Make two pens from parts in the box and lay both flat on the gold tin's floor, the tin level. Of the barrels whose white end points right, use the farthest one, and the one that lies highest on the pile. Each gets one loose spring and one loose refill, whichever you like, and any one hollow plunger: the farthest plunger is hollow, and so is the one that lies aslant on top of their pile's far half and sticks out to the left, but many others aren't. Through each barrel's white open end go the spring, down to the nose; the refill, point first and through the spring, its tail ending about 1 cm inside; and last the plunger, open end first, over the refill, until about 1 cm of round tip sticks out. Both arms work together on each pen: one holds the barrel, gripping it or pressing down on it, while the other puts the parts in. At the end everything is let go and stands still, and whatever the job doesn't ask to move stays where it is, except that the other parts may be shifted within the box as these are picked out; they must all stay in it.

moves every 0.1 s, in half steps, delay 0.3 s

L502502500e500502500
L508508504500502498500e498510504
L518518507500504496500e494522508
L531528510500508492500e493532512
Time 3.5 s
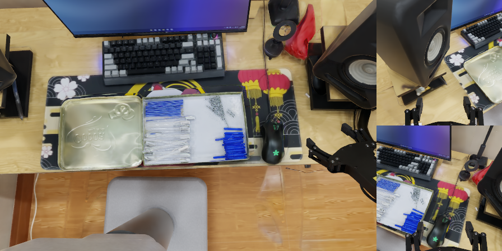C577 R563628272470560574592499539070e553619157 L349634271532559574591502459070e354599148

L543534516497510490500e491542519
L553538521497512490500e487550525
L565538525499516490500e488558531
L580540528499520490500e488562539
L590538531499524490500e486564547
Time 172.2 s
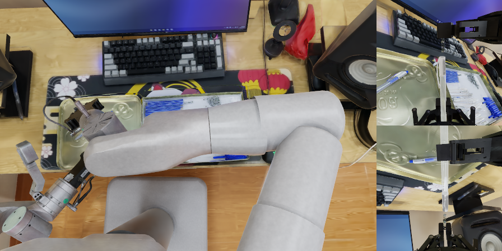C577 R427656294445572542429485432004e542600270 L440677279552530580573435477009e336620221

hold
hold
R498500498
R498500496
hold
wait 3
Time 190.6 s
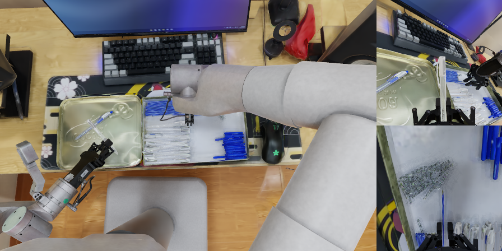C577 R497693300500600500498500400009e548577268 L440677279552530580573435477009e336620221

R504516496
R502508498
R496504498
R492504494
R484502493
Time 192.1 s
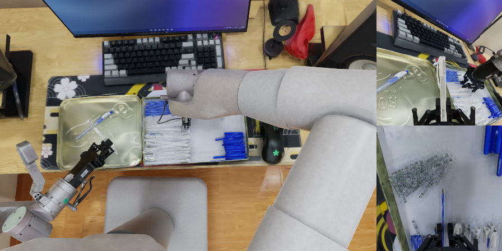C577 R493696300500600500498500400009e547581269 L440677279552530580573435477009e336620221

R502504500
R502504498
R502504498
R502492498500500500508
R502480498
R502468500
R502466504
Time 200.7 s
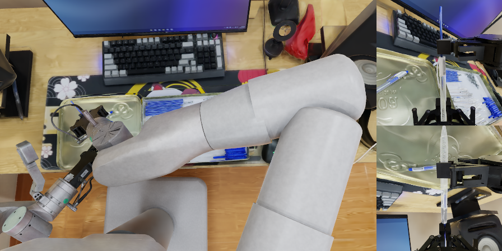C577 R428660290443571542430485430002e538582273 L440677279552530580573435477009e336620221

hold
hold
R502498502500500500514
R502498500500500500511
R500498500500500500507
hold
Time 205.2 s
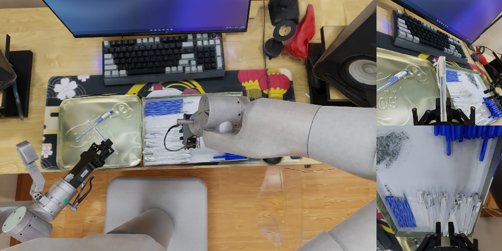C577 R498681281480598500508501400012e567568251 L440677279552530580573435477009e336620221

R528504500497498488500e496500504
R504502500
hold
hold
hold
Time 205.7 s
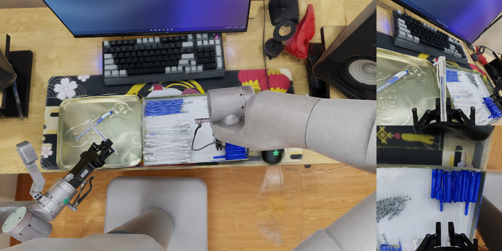C577 R514684281501600495511495401012e565567252 L440677279552530580573435477009e335620221

R500506498 L502500502492508494492
R500510500500498498500 L504500502481518491492
R500514500500498496500 L500494506479522491492
R500514500 L500490508479520491492
R500514500500498496500 L499490510478520493492
R502514500 L501490510478522495492
R500514500502498496500 L501488512480522495492
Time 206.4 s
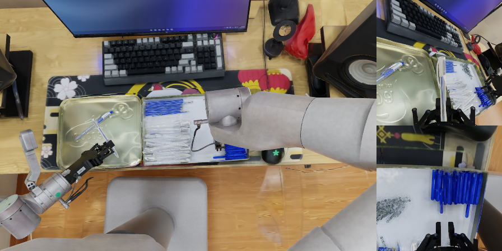C577 R514686281503600495512495401012e564568254 L441678278565538566565427479009e332612221

R500514500 L499492512478520497492
R500522500500498494500 L497494512482516499492
R502528500500498492500 L499492512488514499492
R500532498500496492500 L498496508488512501492
R500526498500496492500 L498496508490510501492
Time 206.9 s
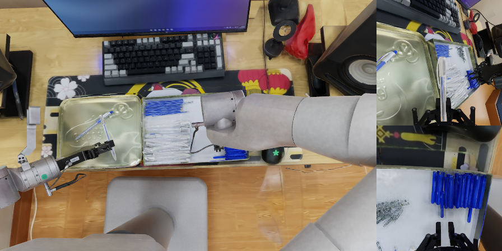C577 R515690281506600496513495401012e561570257 L442677278577547542558420484009e330605220

R500522498 L502496508484514501492
R500520500 L504496506478520501492
R500514498 L503494512478524503492
R500506500 L503494512478524503492
R500504498500500502494 L503494512488512503492
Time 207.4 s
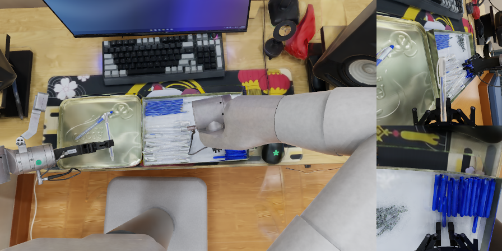C577 R515695281512599496515495401012e558573261 L442677277581552526556418489009e330604223

R500504498500500502495 L503496512
R502504496500500500495e496494502
R502502498e494494504
hold
hold
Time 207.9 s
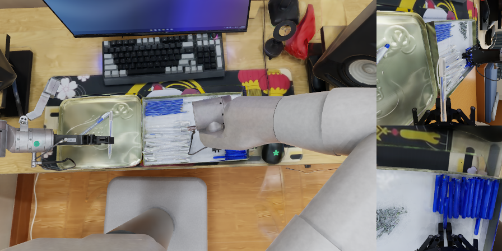C577 R515696281511599497514495401005e558574261 L442676278582556509557418492009e332605228

R502494496498500500504
R502486498
R500482498
R498484502
R500486502
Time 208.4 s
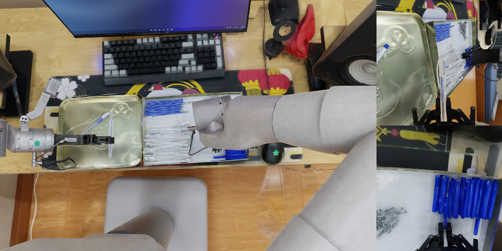C577 R515695281512599496515494401005e557573261 L443676279582556509557418492009e332605229

R500484502
R502484502
R500486504
R500488504
R500488502
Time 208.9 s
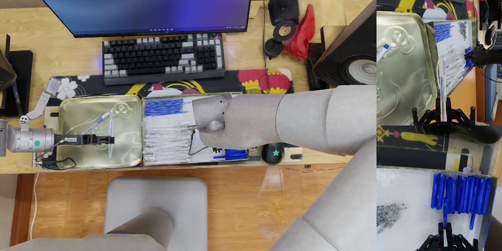C577 R515692281511599496515494401005e558571260 L443676279582556509557418492009e332605229

R500488502
R500490502
R500490502
R500490500
R502490502
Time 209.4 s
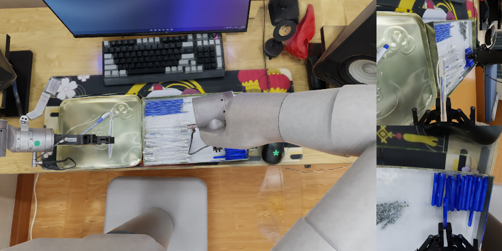C577 R515690281511599496515494401005e558569260 L443676279582556509557418492009e332605229

R502492502
R500492502
R500492500
R500490502
R500490502
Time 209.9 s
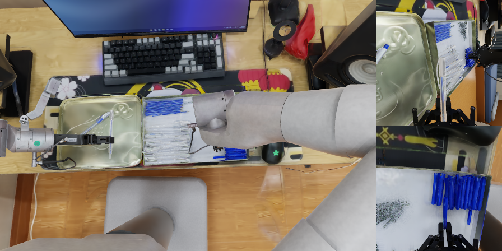C577 R515689281511599496515494401005e558568259 L443676279582556509557418492009e332605229

R500490502
R500492502
R500494502
hold
hold
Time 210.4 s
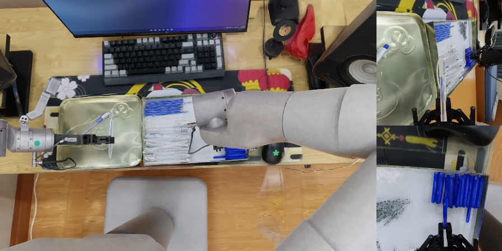C577 R515687281511599496515494401005e559567258 L443676279582556509557418492009e332605229

hold
R491488513502504506500e504492494
R472470534503508516500e503482490
R466464546505508518500e503480490
R482476535505506510500e502488494
R495492514
R498498504
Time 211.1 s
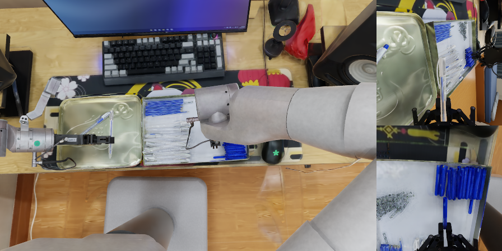C577 R511684284505600496512495401005e559565257 L443676279582556509557418492009e332605229

hold
hold
R494498504e500500500
R484500507502502506500e498502502
R471502512503504510500e496504504
R457502516505506512500e492506508
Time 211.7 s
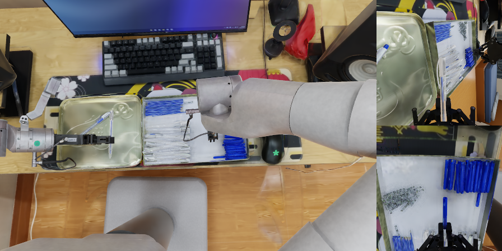C577 R510682287502600497510497401005e559564257 L443676279582556509557418492009e332605229

R439498523507510516500e489508513
R427498526505514522500e487510515
R418494532505516524500e485512517
R410492539507518526500e481516519
R402486543507522528500e479518521
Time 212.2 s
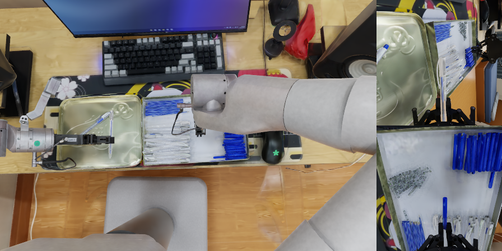C577 R497681292488599502501502400005e557566259 L443676279582556509557418492009e332605229

R400484545507528528500e477520521
R399478552508530530500e475522523
R401476551504534530500e475524523
R407474555501538528500e473526523
R415474553501540526500e473528521
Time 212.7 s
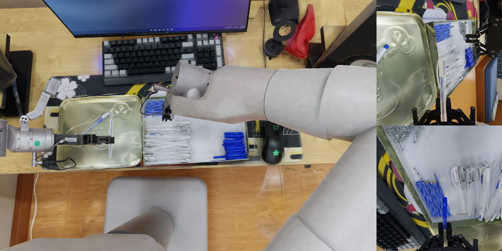C577 R472676304465593514477506403005e553570264 L443676279582556509557418492009e332605229

R423476550497544524500e473530521
R432480546493546522500e471530520
R442484541491546521500e471532520
R454490535487546517500e473532517
R463496524483546513500e471532516
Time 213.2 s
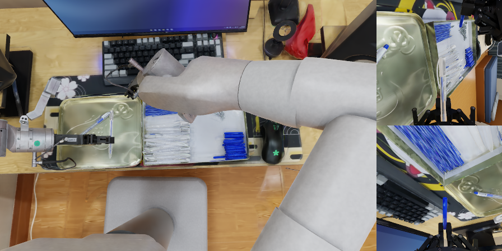C577 R454669317454584529444498417005e547575268 L443676279582556509557418492009e332605229

R469502514478546509500e471532516
R474510501476542507500e473532513
R478514493474538505500e475530511
R483516483472536503500e476528509
R485514477472532501500e478526507
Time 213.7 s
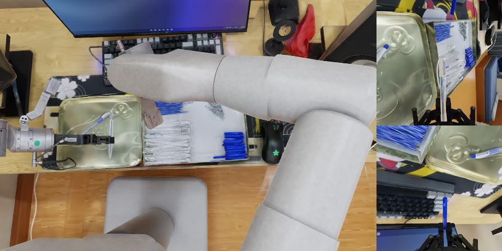C577 R445667324459584536416480450005e541582272 L443676279582556509557418492009e332605229

R488516471472526501500e480526505
R488514469474522499500e484522505
R490514468478518499500e484520503
R489510473482512499500e488516503
R495508478486508499500e492512502
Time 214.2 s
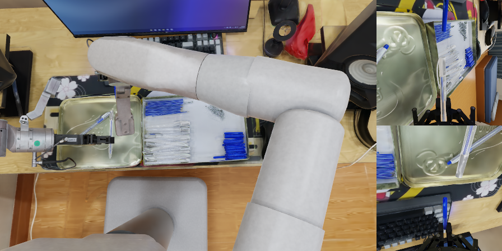C577 R443670319466591526406470483005e536588274 L443676279582556509557418492009e332605229

R495504486492506500500e494506500
R498504492e498504500
R498502496
R498502496
R498502496
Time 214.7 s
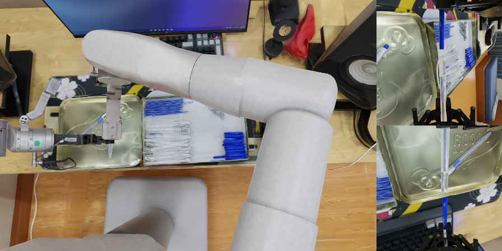C577 R441671315469593518405469496005e534591274 L443676279582556509557418492009e332605229

R500502496
hold
hold
hold
hold
R502500498
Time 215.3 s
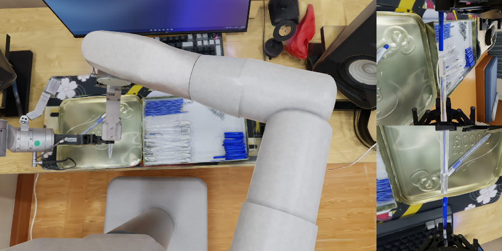C577 R441672314469593517405469496005e534591274 L443676279582556509557418492009e332605229

R504500498
R506500498
R504500498
R504500496
R502500496
R502502496
R502502498
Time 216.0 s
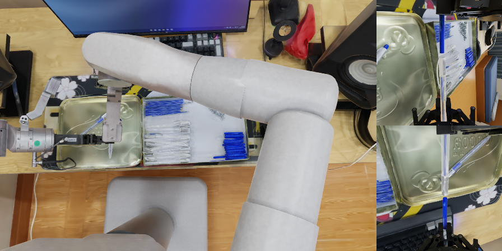C577 R442672313469593517405469496005e534591274 L443676279582556509557418492009e332605229

hold
hold
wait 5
R500500498
hold
R500500496
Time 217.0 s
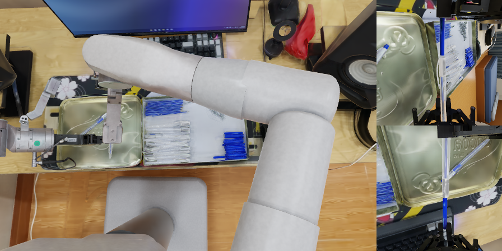C577 R442672312469593517405469496005e535591274 L443676279582556509557418492009e332605229

R500500496
R500500494
R500500494
R500500494
R500500496
hold
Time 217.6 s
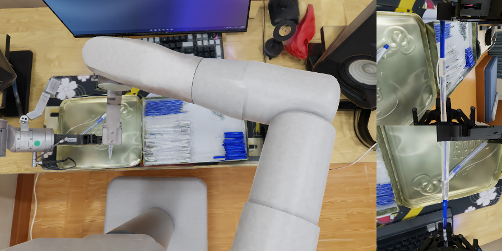C577 R442672312469593517405469496005e535591274 L443676279582556509557418492009e332605229

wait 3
R500500496500498506500
R500500494499498510500
R502502492499498512500
R500500494501500512500
R500500494499498520500
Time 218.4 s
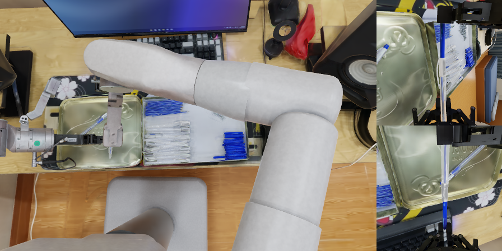C577 R442672311466593517406467495005e536592273 L443676279582556509557418492009e332605229

R500500494498498528500
R502502494497498522500
R502502492499498524500
R497500490500496532500
R501502490497498510500
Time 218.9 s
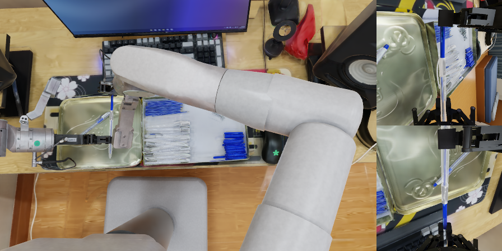C577 R442672310450585516413450494005e545595269 L443676279582556509557418492009e332605229

R503504488497502486500
R495498490499500478500
R493498490499500476500 L498500504
R491500490499498476500 L496500504
R491500488501498476500 L496500504
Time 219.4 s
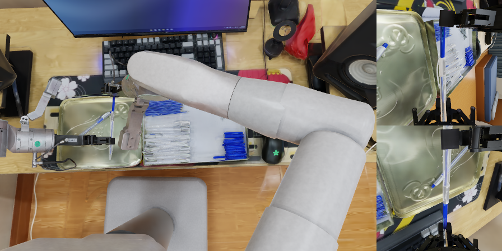C577 R443672309448584517415448495005e547596268 L443676278582556509557418492009e332605229

R493500488501500476500 L498500504
R493500488499500476500
R491500488497498486500
R491500488498496496500
R493502488
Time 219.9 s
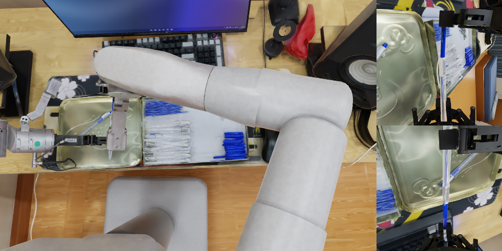C577 R443672309466592519406466497005e539593272 L443676278582556509557418492009e332605229

R493502488
R493502488
R493502486
R493502488
R493502488
R498500494 L500500496
R498500496 L500500496
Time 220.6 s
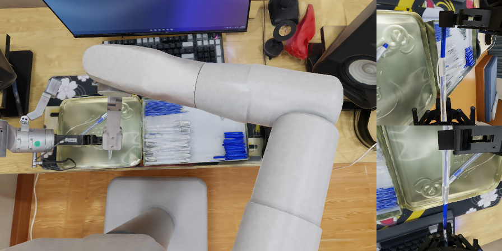C577 R442672308469594518405469497005e536592273 L443676279582556510557418492009e332605229

L500500496
hold
hold
hold
hold
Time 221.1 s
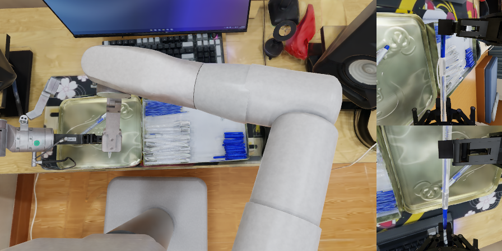C577 R442672308469594517405469496005e535591274 L442676279582556510557418492009e332605229

R500500498500500492500
R502500496501502486500
R500500496501502482500
R500500498501502488500
R498500498501500486500
R500500496501502482500e457468512
R500500494501502480500e451460513
R498498494502498496500
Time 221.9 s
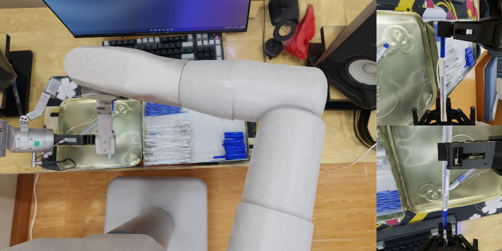C577 R442672306481597517402481497005e530589276 L442676278582556509557418492008e332605228

R498498494501498514500
R500498494499498520500
R504500500499500522500e549502487
R506498504499500526500e557504483 L502500496
R508498504501500516500 L504500496
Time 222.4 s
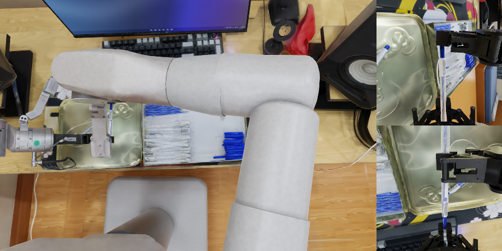C577 R441673304480597517402481496005e528586276 L442676279582556510557418492009e332605228

R508500506 L504500496
R504498508
R504498508
R504498508
R504498508
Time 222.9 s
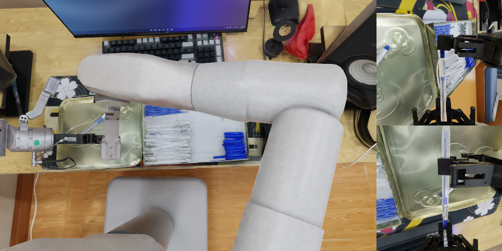C577 R441673303469594516405470495005e535587274 L442676279582556510557418492009e332605229

R502498508
R502500506
R502500504
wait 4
R500500498501500512500
R500500494499498520500
R501502490499498518500
R499502488499498516500
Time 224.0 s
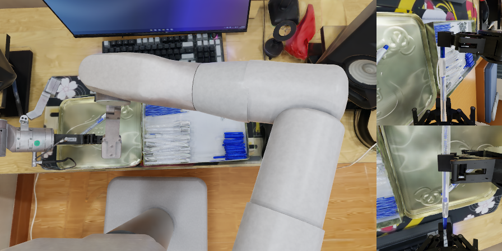C577 R441672305467593518406467495005e537587273 L443676279582556510557418492009e332605229

R499502488499498518500
R499502486497498518500
R499502486497498512500
R499502486499496510500
R497502484499496512500
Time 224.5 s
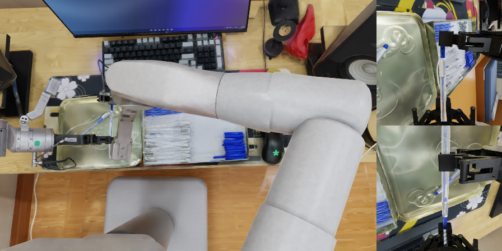C577 R442672304452586517412452495005e545590270 L443676278582556509557418492008e332605229

R497502484497498512500
R499504482496498498500
R499504480497498486500
R495500484499498486500
R493498486499498482500
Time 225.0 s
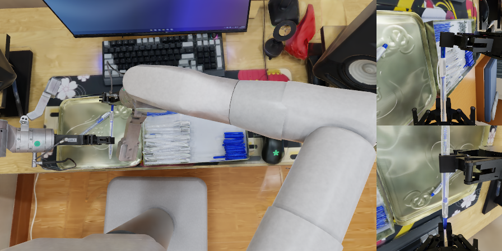C577 R442672303446582517416446495005e548592268 L443676278582556509557418492008e332605229

R493500486499500474500
R491498490501500474500
R492496492501500476500
R492496492501498486500
R492496494
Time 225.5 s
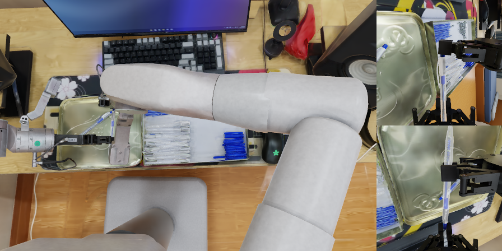C577 R443673301462591517408462497005e542589271 L443676279582556509557418492008e332605229

R494498496
R496498496
R496498496
R496498496
R496498496
R496498496
R496498496
R496498498
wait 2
R498498500500500502514
R500500500500500502505
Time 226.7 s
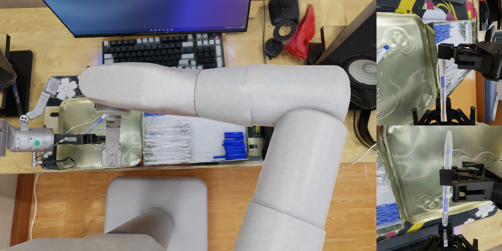C577 R442673300470594517405470496005e536587274 L443676279582556510557418492008e332605229

hold
R506502502
R504502502
hold
hold
R504492502
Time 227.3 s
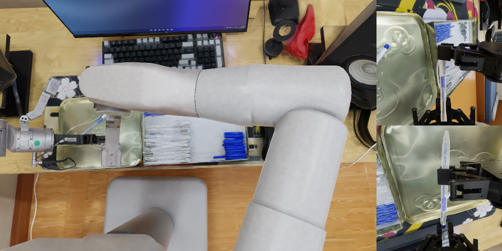C577 R442673300469593517405469496009e537587274 L442676279582556509557418492009e332605229

R506482502
R508472502
R510470501
R508474500
R504486502
R502496502
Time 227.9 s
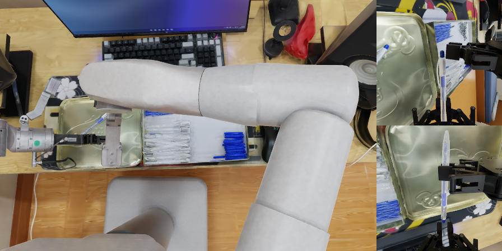C577 R443669300469593517405469496009e538585273 L442676279582556509557418492009e332605229

hold
hold
R512494501 L498502500500504502492
R524490501 L496504500500506506492
R530488500 L494506504501506510492
R530490500 L494506502501508510492
